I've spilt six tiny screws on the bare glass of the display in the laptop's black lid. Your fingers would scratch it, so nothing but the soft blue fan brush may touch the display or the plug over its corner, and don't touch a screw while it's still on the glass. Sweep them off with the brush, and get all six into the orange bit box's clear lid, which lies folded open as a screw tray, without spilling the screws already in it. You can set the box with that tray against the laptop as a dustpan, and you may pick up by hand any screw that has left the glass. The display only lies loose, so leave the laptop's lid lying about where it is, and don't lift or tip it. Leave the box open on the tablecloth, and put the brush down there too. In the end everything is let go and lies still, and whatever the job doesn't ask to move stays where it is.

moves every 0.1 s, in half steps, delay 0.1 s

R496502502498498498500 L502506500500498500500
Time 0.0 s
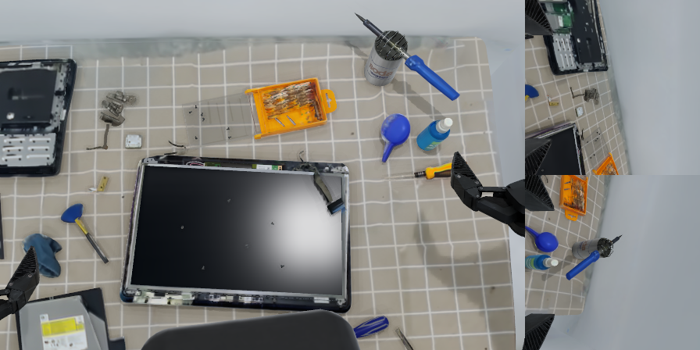C577 R579718313478558579596500527108e576706190 L413718281519557580597501476108e428682151

R492506503498496496500 L502510500500494500500
R483510508497490494500 L506518499500492500494e491478487
R477514510495488491500 L508520499500492500494e483470484
R462524517491480485500 L514532495496490498489
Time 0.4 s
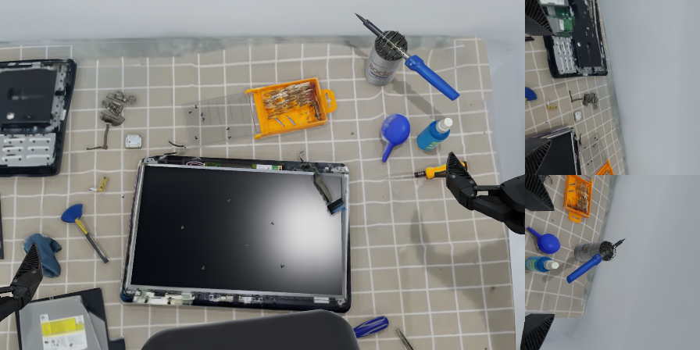C577 R577720314476560577595498531108e580705191 L413720281515557581598502481107e428681150

R450530521490474481500e576478545 L514538499496486498492
R443534525488470479500e583474562 L516540499498484498488e499486492
R442536523486470477500 L518540500500482498492e491480489
R439534525486470477500 L520546496498484498488
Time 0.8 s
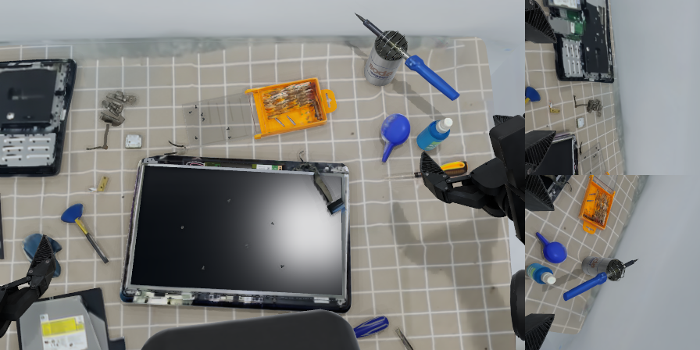C577 R567726318472569567588489547108e593701200 L414726282505557582600502492095e429678148

R439532526488468477500 L522546496496484496491
R443532529488468477500 L520544500498482496487
R443534527488470477500 L518542502500482498491e488502503
R443532527488470477500 L520542502500482498487e476500504
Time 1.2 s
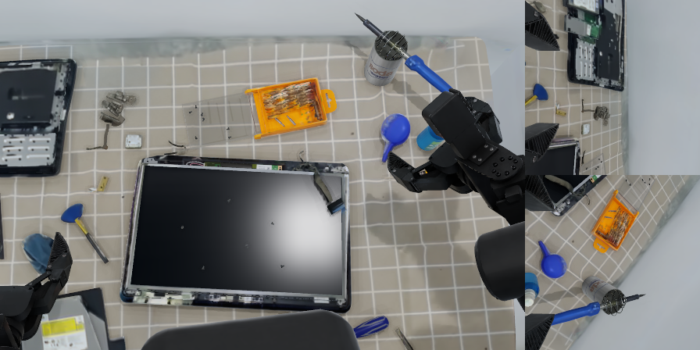C577 R556734322471579554573482566108e603696219 L417735282495558581600501505082e432679148

R441532527488468477500 L522546498496484498491
R443532529486468477500 L522544498498484496487
R445532527486470477500 L518540502500482498491e499518512
R445530529488470477500 L516544501498482498487e489518515
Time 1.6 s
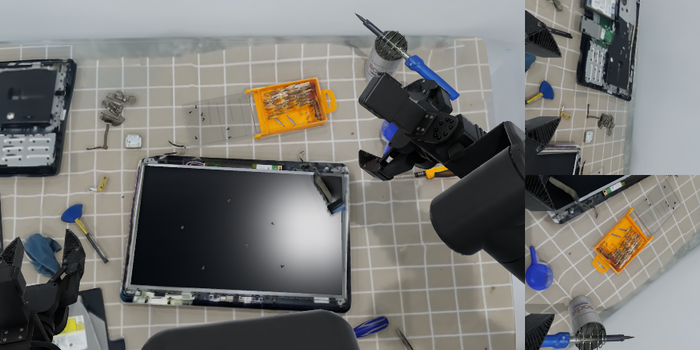C577 R544741326474588539554480581108e604689240 L419743281484558580598501519068e431681149

R447530531490470475500 L522544504498484498491
R445530531490470477500 L520542504500482498488
R443530529488468477500 L520542502500482498491e504526518
R447532529488470477500 L518542502500482498487e492526521
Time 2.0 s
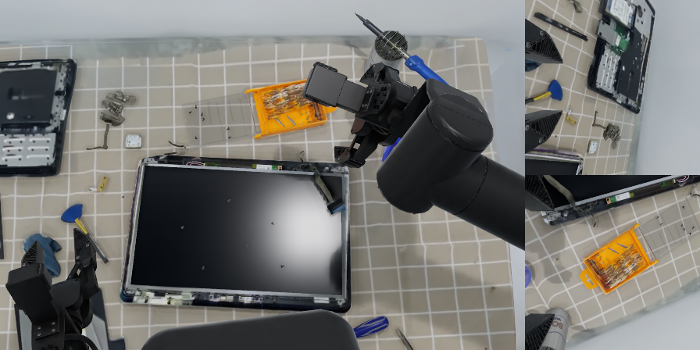C577 R533749331482595526533481593108e597681260 L422751281474559576595501532055e433685152

R447532531490470475500 L520542504500484498491
R449536529490470477500 L520542504498484498488
R449540529490472477500 L518538502498484498491e504528524
R470528521493482485500 L512524503500488498494e476520522
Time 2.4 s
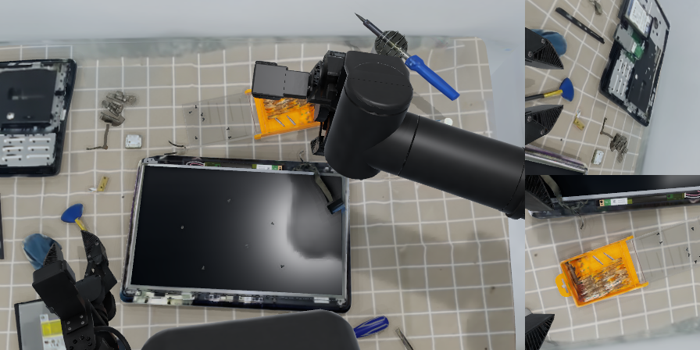C577 R522757336493599515510486599108e584675275 L424760281464560572590500544042e435690156

R466530519493482485500 L514524505500492500491
R466540521492480483500 L512526503500490500493
R462536517493482485500 L512526501500490498495e492518521
R474528516495486487500 L508518503500492498494e474516522
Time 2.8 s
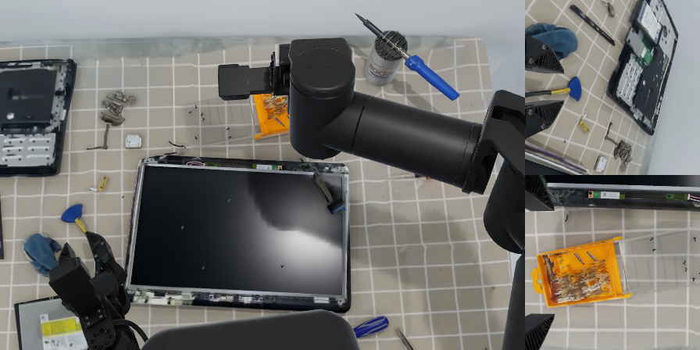C577 R515764339501600508495492600108e570673281 L426765281459560569586500551033e435694160

R479526514495486489500 L508514505500496500495
R479524512495488489500 L508512503500496500500
R485518511497492492500 L506510501e474510518
R487514507497492494500 L504506502500496500500e460510520
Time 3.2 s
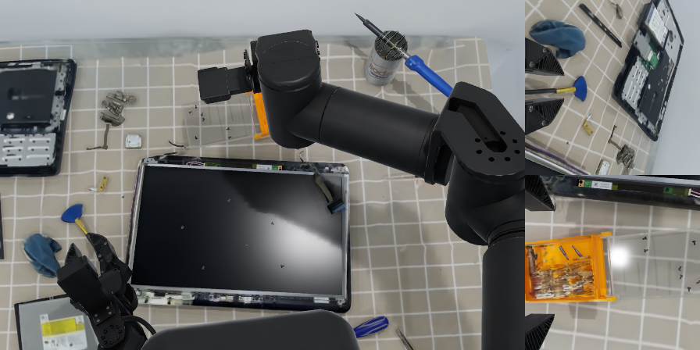C577 R510769341508600505486496599108e559673283 L427768282456560567584500555028e432696163

R493508505498496496500 L504504504
R493506505498496496500 L508504503
R493506505498496496500 L504506500500498500500e479506514
R493508505498496496500 L504506500e474508518
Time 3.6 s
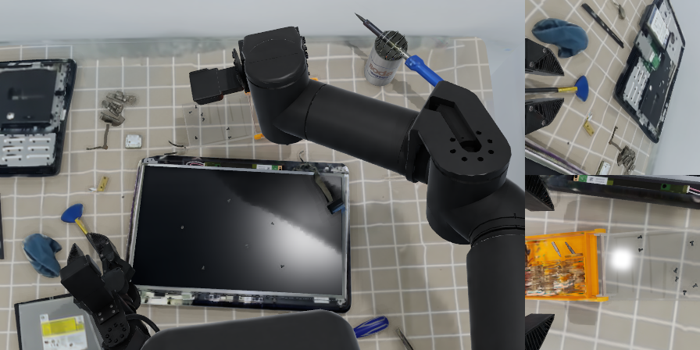C577 R509771342511599504483498598108e554673283 L427768282455560566583500556028e427697165

R494508503 L506506505500498500500
R494506503500496496500 L504508500
R494508503498494496500 L504506502e487506513
R496506500 L502504500e481504514
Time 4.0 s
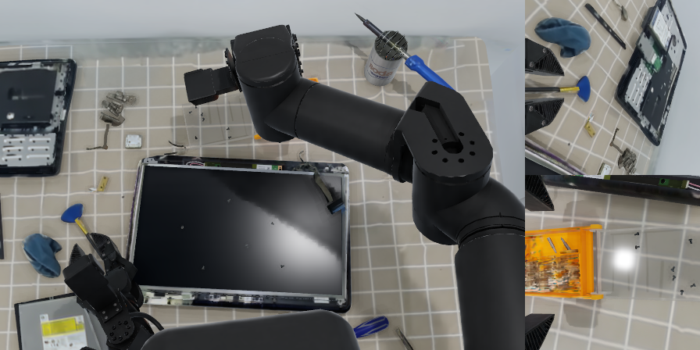C577 R507773343513599503480499598108e550673283 L427770282454560565581500558028e425698167

L502502502
hold
hold
hold
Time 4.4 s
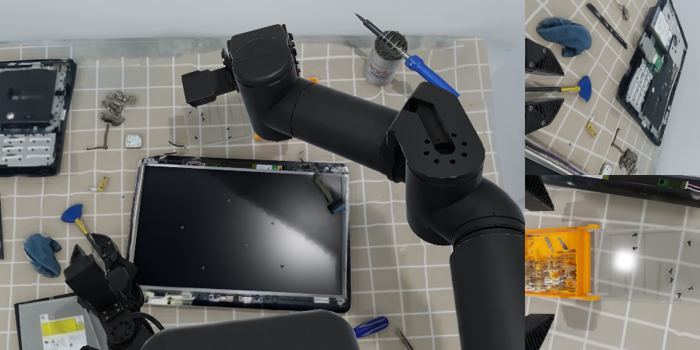C577 R507773343513599503479500598108e548673283 L428770282454560565582500558028e423699169

hold
R500504500 L500504500
R500508500 L500508502500498500500
R498512500 L498510502
R498510498 L500506502e487502509
R498510498 L498504500e483502510
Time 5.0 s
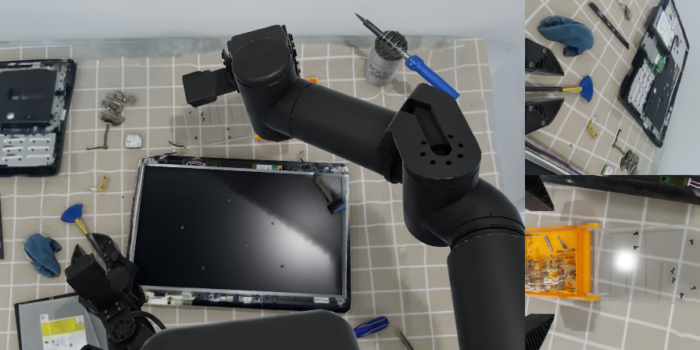C577 R507774343514599503479500598108e548674283 L427771282453561564581500559028e423699169

R500512500 L498506502
R500514500 L498510500
R498508498 L500506500
R498508498 L500506500500498498500
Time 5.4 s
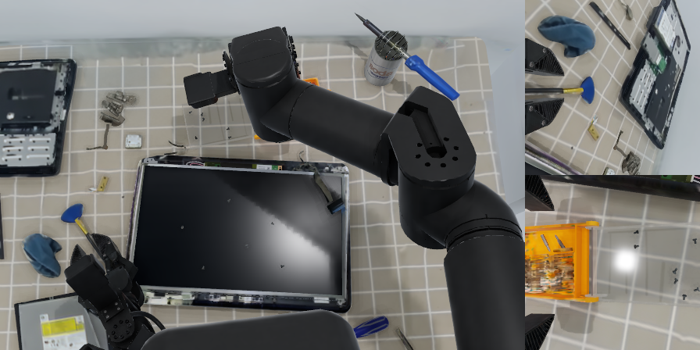C577 R508776344514599503479500598108e547675282 L427773282453560565581500558028e421700171

R498510500 L500508502
R498514498 L498510502e491504511
R496510498 L498506502e487502511
R496510498 L500504502
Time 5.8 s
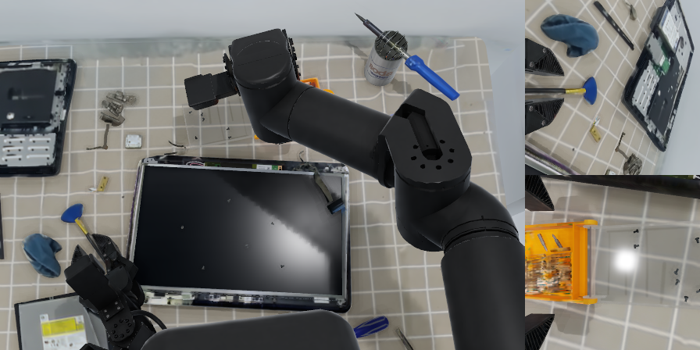C577 R508778343514599503479500598108e546675282 L427774282453561564580499559028e421700172

R498510500 L500504500
R498512500 L500504500
R498508500 L500504500
R496504498 L500504500
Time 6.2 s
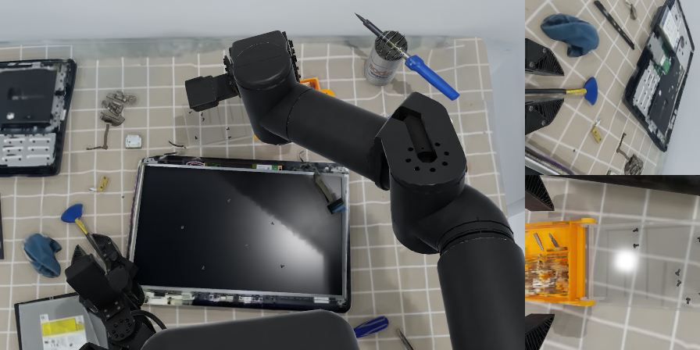C577 R508780343514599503479500598108e545676281 L427775282453561564581500559028e420700172

L502506500
L502508500
L502508500
L500512498e493502509
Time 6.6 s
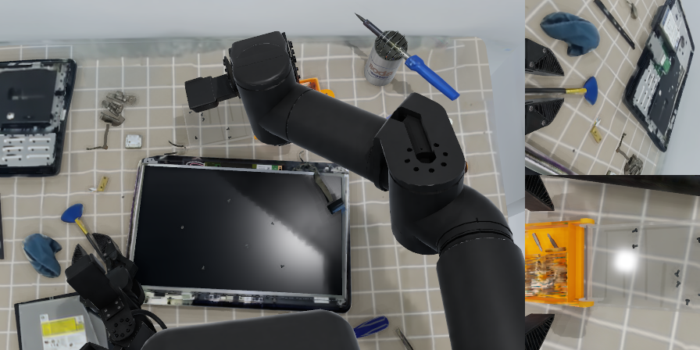C577 R508780343514599503479500598108e544676281 L427775283453560565580499559028e420701173

R500500500 L500500500
L500500500500500500500
hold
hold
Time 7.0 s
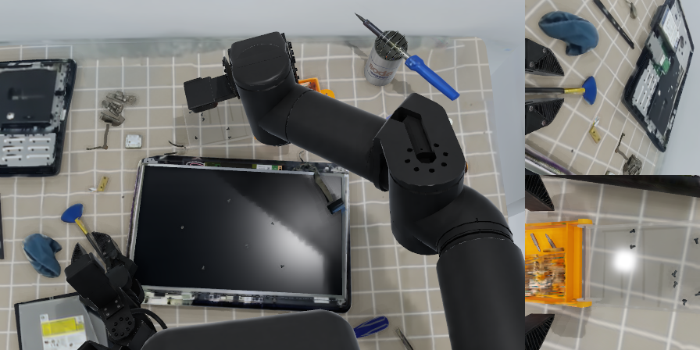C577 R507780343513599503479500598108e544676281 L426775283453560565580499560028e419701174

hold
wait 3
R500502500 L502500496498502500500
L505500494496502500500
R498502500500502500460 L503500494496500500472
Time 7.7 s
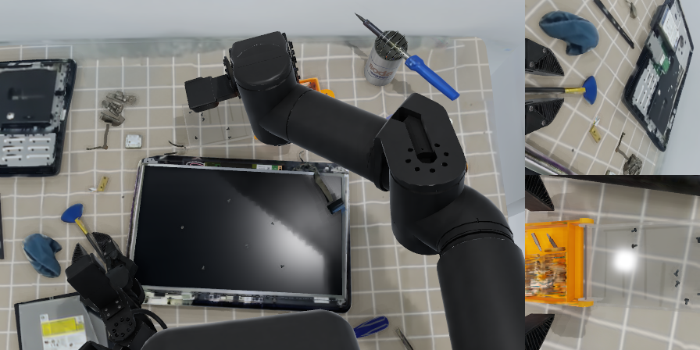C577 R508780343514599503479500598108e545676281 L427775283453560565581499559028e419701173

R498500500500502500460 L500500496498500500472
R496500500500500500461 L498500498500500500481
R498500500500500500476 L498500498500500500493
R498500500500500500479 L498500498500500500493
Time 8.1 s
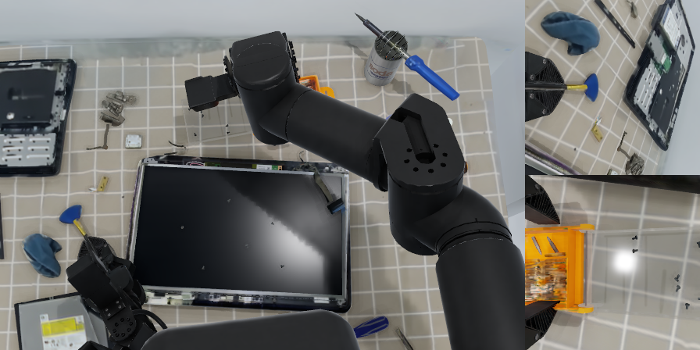C577 R507780343514599503480500598087e544676281 L427775282453561564581500559008e419701173

R500500500500500500479 L498500498500500500493
R500500500500500500479
R500488500 L498482500
R500474500 L500466500
R502454504 L504446502
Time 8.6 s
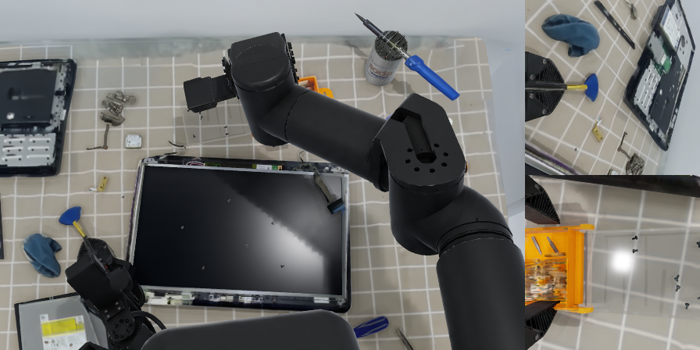C577 R507779343513599502479500598087e545676281 L427774282454561564581500559008e418700173

R505440509 L510438503
R506434505 L518446504497498488493
R508432501 L522460504494494473493
R515438489 L526462504495492467493e509496489
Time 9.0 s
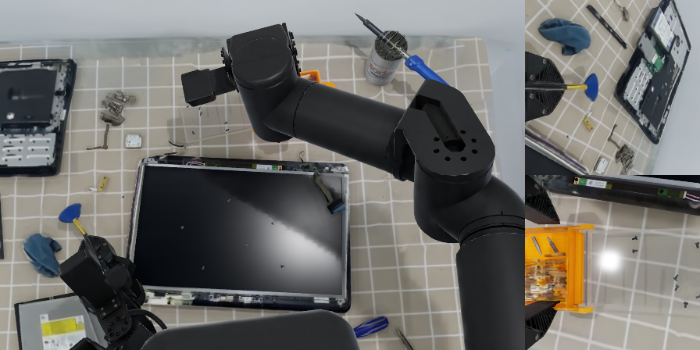C577 R508769342514599502479501598087e552672284 L430764281457566562580496560008e416698171

R520444480 L532464505493492465493e515498489
R532460461502504500490 L536468503493492465493
R539470451 L531468507495490467493
R527484464500502500490 L518480506496494480493
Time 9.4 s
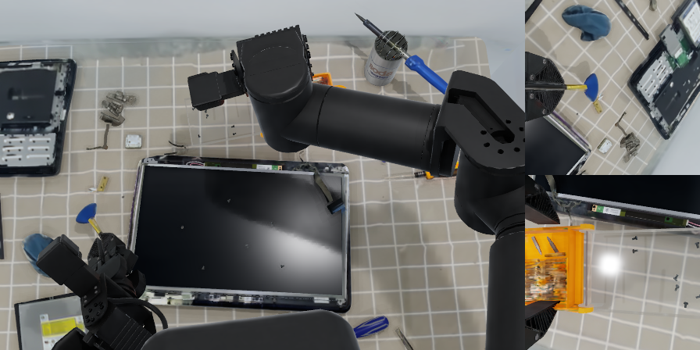C577 R512760335514599503481500598087e562668285 L438759281472579555574480565008e418697170

R529492465500504500490 L515480507498494482493
R536494453 L522480506496494474493
R534498455 L519480508496494478493
R535498453500504500490 L513480507496494480493
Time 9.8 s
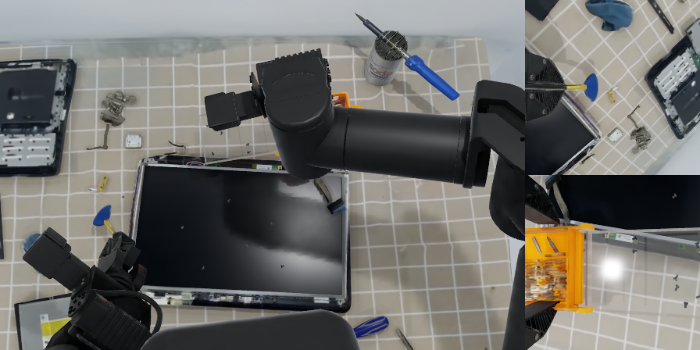C577 R518758327514599502483500599087e572668283 L443756281484585551567471568008e419698170

R539494447 L523478508496494474493
R534498455500504500490 L513480507498494480493
R538498455e542512478 L513482507496494478493
R545496452500504500490 L520482506495492471493
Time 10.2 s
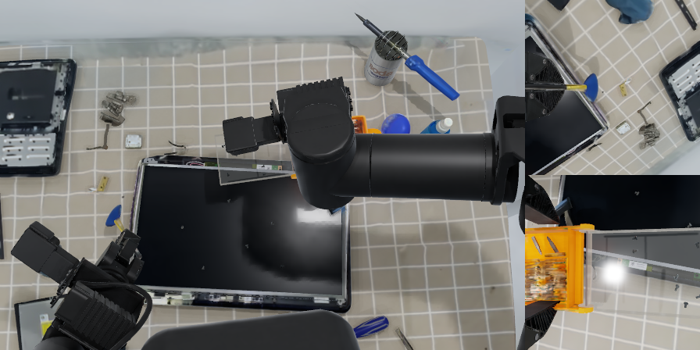C577 R525758318514599503485499599087e580669280 L448753281497588547559464572008e419699171

R538500453498506502490 L511482509498492480493
R540498460 L511484507496494480493e483500510
R550498456500504500490 L518484504494494473493e477498512
R544498462 L509486507496494480493
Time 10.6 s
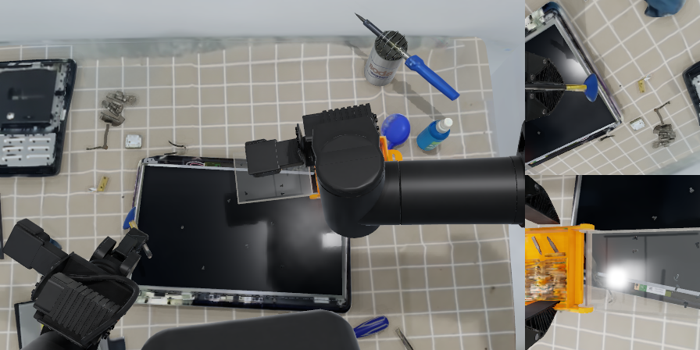C577 R533757309513599502488500599087e588670275 L452751281512590543548457576008e418700172

R546500462500504500490 L512488505496494478493
R554498461500504500490 L516490503494492473493
R549500466 L508492503496492480493
R549500470500504500490 L512492503492494479493e481500514
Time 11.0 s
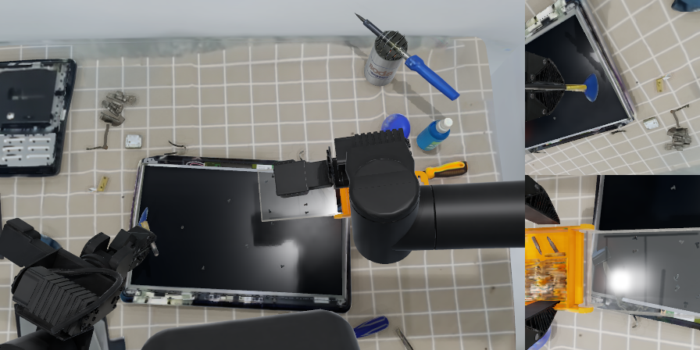C577 R542757301514599501490500600087e597669269 L456748281526588540538453580008e416700174

R557502467502506500490e551502450 L518492504486494477493e476504526
R551502469e544502454 L512492505488496483493
R551504467 L516492505488496481493
R559500471500504500490 L518492506486494477493
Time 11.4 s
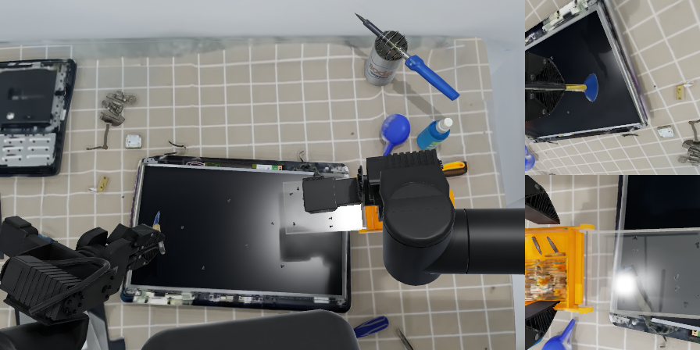C577 R552758295514599501493500600087e606669261 L460747280539586533528455585008e413700177

R556500477500506500490 L511492509490494483493e474500524
R554500477 L511494507488494483493e463496527
R563500476500504500490 L518496502484496478493
R556502477500506498490 L516498503488496481493
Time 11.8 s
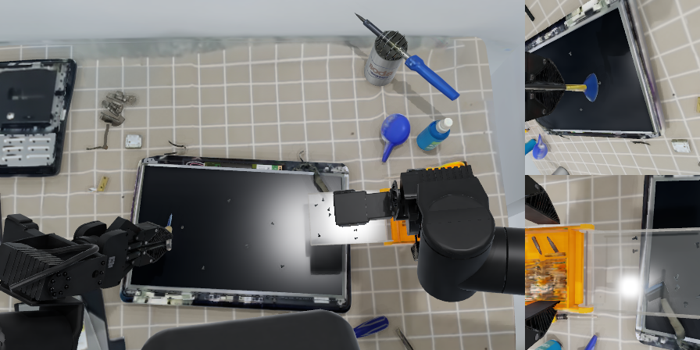C577 R563759290513599501495500600087e614666252 L464746280551582525518461590008e410701181

R554502477500506500490 L512500505488494481493e478496520
R561502475 L516500503484492476493e470494521
R558500479500506498490 L510502503488496483493
R552508481e522482458 L516504501486496481493
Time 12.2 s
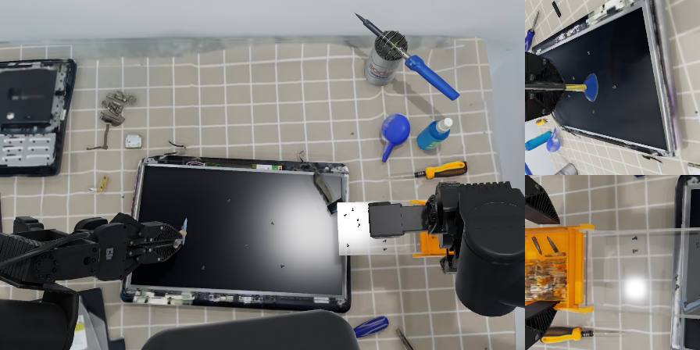C577 R574759285514599500498500600087e621661242 L468746280562576519509469595008e407701185

R550518481500504500490e520480458 L520504500480494474493e488502519
R550532481 L520506502479492470493e490502519
R538536485 L518510500479494470493
R521542492 L522512500479492470493
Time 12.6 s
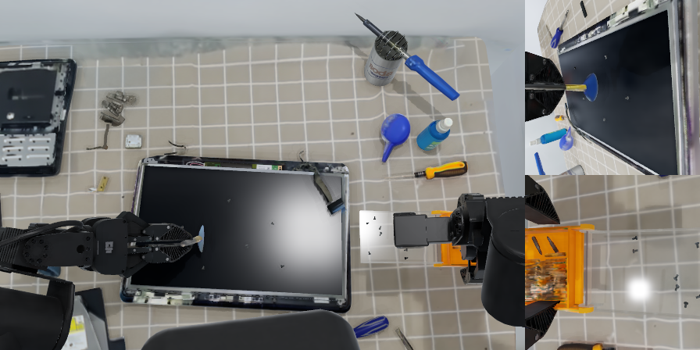C577 R582764281514599500500500600087e624658236 L472747279576564511501481598008e406702188

R514542497 L522512502481492472493
R504528498 L512506503488496483493
R500524496 L510506503491496487493
R500526498 L510504503491496485493
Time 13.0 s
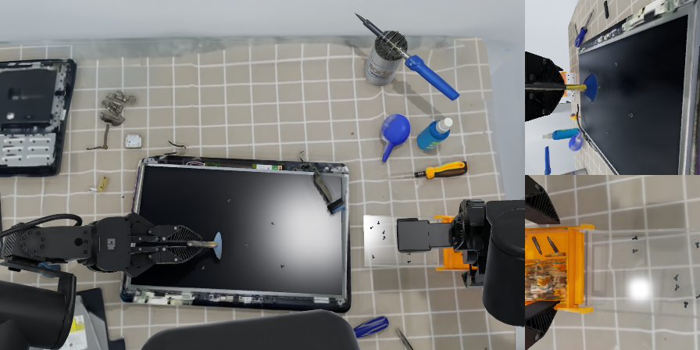C577 R585771281514599500500500600087e623660236 L476749279585552508495494600008e410704189

R500526498 L510506501491496487493
R502518498 L506504503495498491493e528512501
R502514500 L506500501497500494493e526512500
R500514498 L501500506
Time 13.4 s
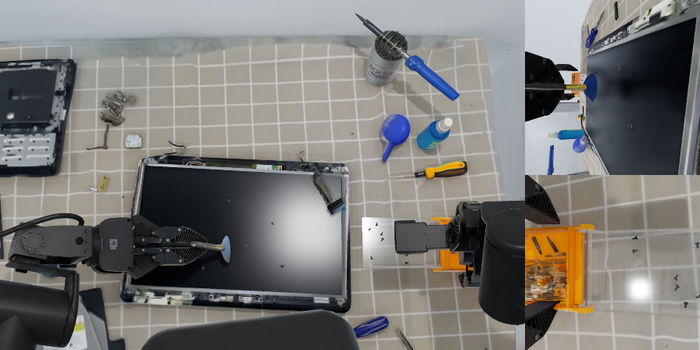C577 R585775281514599500500500600087e623662236 L478750278589545506493500600008e413706190

R500512498 L499500506500498498493
R500512498 L500500504
R500510500 L500500504498498498493
R500512498 L500500502
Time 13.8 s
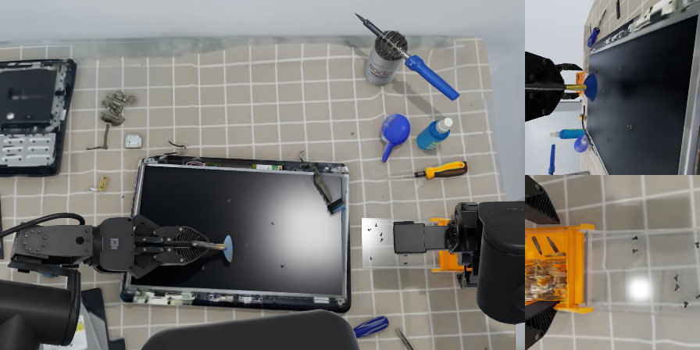C577 R585778281514599500500500600087e622663237 L478750278590544506493501600008e415707190

R500508498 L502500502
R500504498
hold
hold
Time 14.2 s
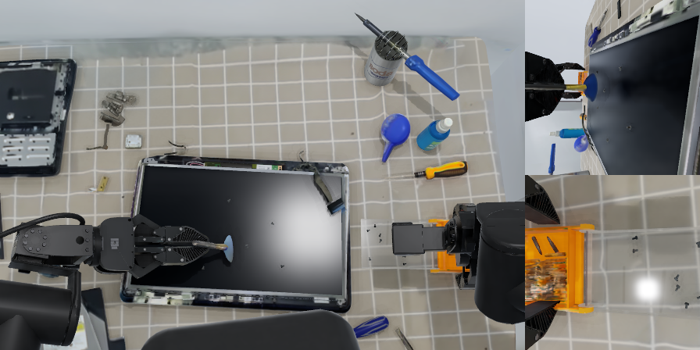C577 R585779281514599500500500600087e622664237 L479750278590544506492501600008e415707190

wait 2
R498500498 L499514506498498500493
R494500497 L499528512
R488500495 L515526507
R486500495 L534516503
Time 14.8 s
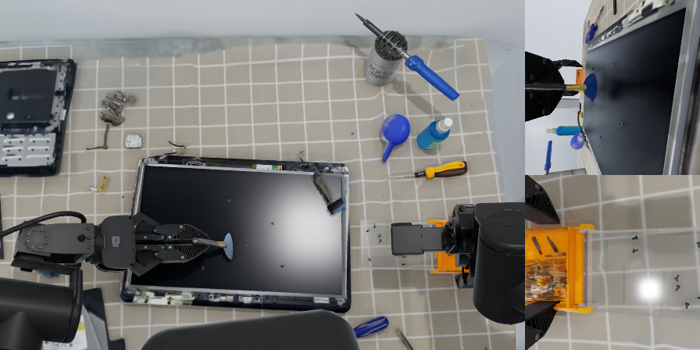C577 R584779280514599500501500600087e621665237 L479753280590544507491502600008e416708191

R488500495 L550506501
R488500497 L558502499
R488500499 L562500500
R488500499 L562500498
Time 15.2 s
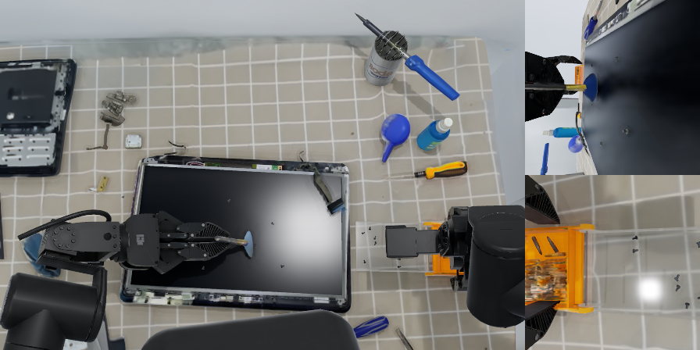C577 R582779279514599500500500600087e621666238 L488755280590544507491502600008e420709192

R490500497 L560502500
R490500497 L562502498
R490500499 L562502498e511506513
R492500501 L562502498e507506515
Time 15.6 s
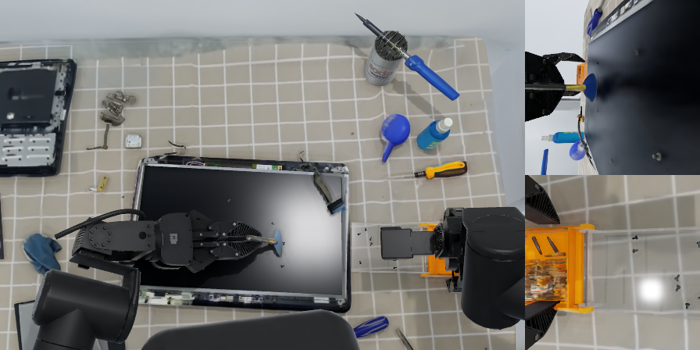C577 R580780279514599500500500600087e620667238 L500755281590543508491502600008e425711194

R494498501 L558502497
L560502498
L566502498
L570502499
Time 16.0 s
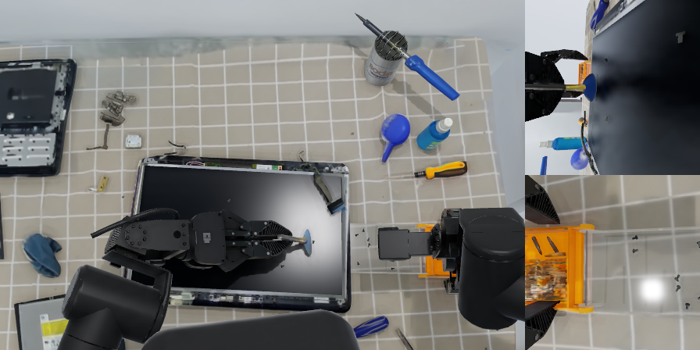C577 R580780279514599500500500600087e620667238 L512755281590544508491502600008e429712196

L575502497e516506524
L575502497e511506529
L571502497
L568496498
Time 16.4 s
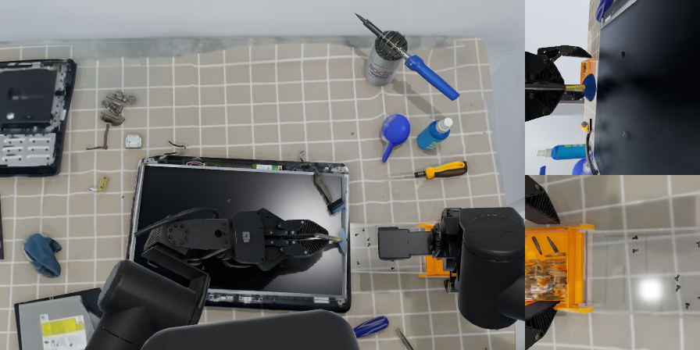C577 R580779279514599500500500600087e620667238 L526755282590544508491502600008e433714200

L564490498
L538492498e494502526
L504480496e470500519
L480474498
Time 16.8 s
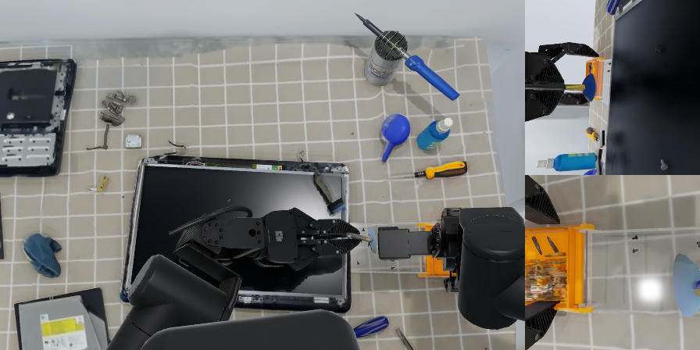C577 R580779279514599500500500600087e620667238 L536754282590543507491502600008e436714204

L484466499
L488478499
L486486497
L484490497
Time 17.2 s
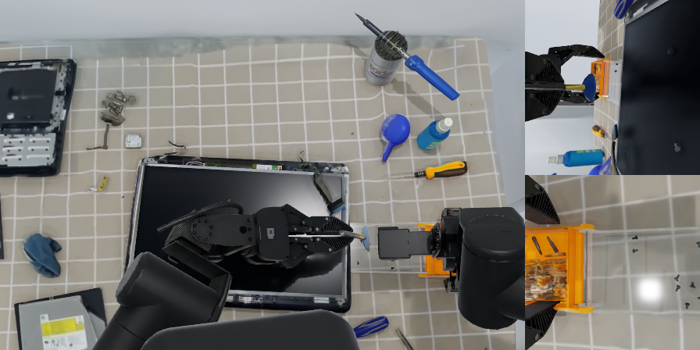C577 R580779279514599500500500600087e620667238 L533748282590544507491502600008e433714204

L484494499e480498500
L486496497e482498502
L488496497
L490494497
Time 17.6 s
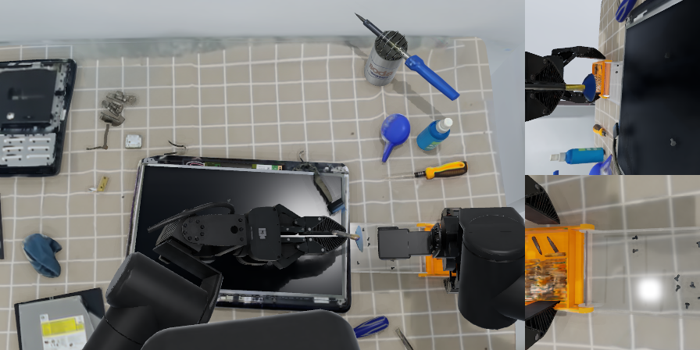C577 R580779279514599500500500600087e620667238 L530747282590544507491502600008e430714204

L490496497
L490496497
L492498497
L494500497
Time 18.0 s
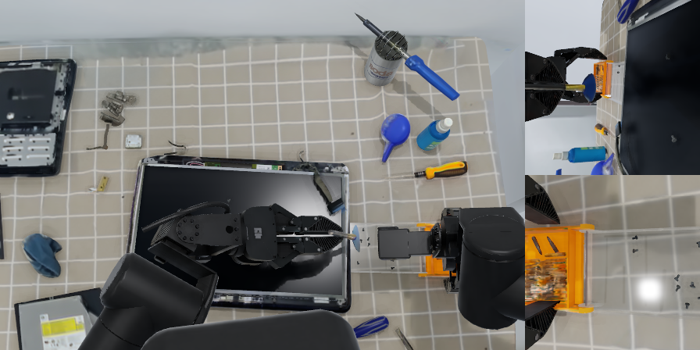C577 R580779279514599500500500600087e620667238 L529746282590544507491502600008e429714204

hold
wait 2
L486502503498504500493
L473504508498506502493
L450508521502510502493
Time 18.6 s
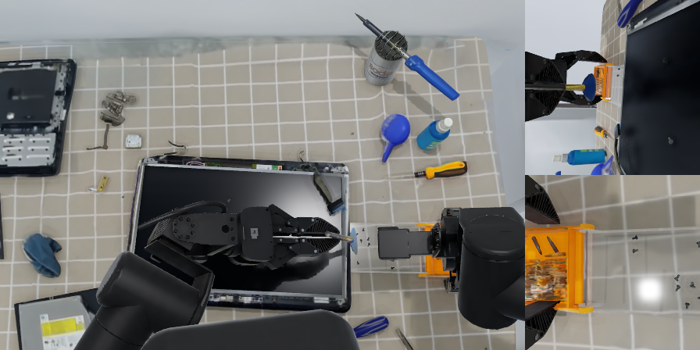C577 R580779279514599500500500600087e620667238 L527746281590543505493503600008e427713204

L435508526502514502493
L429512532502512504493e488498525
L431508532502512504493e494500524
L433508530502512502493
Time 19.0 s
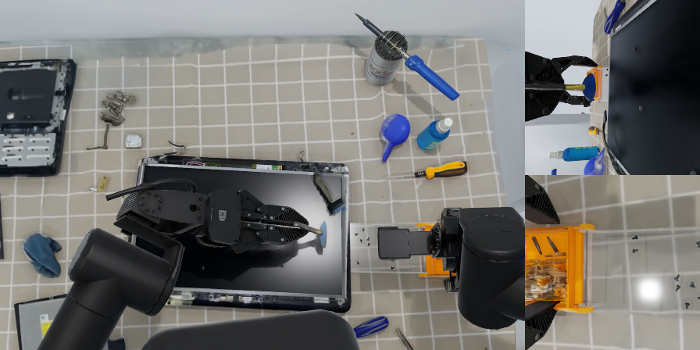C577 R580779279514599500500500600087e620667238 L515747285589545496503503600008e423713210

L427510533502514502493
L448508523502510502493
L447508525502508502493
L442508521500514502493
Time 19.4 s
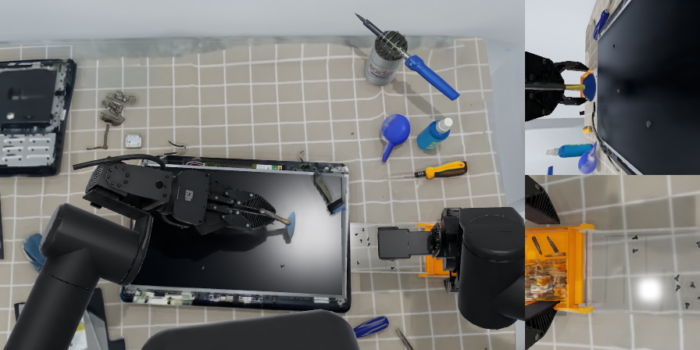C577 R580779279514599500500500600087e620667238 L503749289588546488512502599008e419711216

L425512531502514504493
L454504524502508502493
L464508519500506502493e500496524
L464512515500510502493e501496528
